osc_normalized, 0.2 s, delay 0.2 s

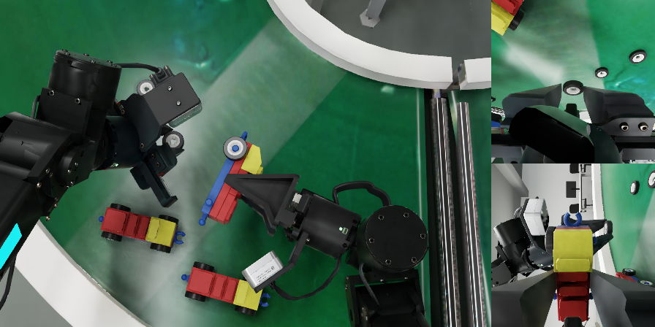R 452 63 136, 20 98 0, 0 0 -100, 31. L 495 162 86, 37 -37 -85, 69 72 -1, 27. Camera 328 19 750, 24 6 -97, 24 -97 0

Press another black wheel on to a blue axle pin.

[0.000, 0.000, 0.000, 0.000, 0.000, 0.000, 0.59, -0.137, -0.110, 0.180, 0.003, -0.011, -0.167, 0.67]
